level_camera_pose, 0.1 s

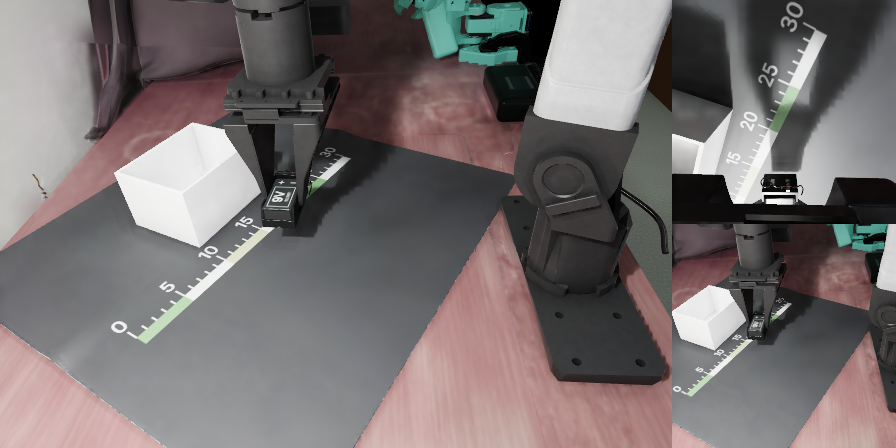R -64 239 349, 0 100 -1, 99 0 -17, 26. Camera 294, -4 62 78, 100 7 0
R484560337500600499599500483026

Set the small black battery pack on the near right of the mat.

R490558344501600499596499528000
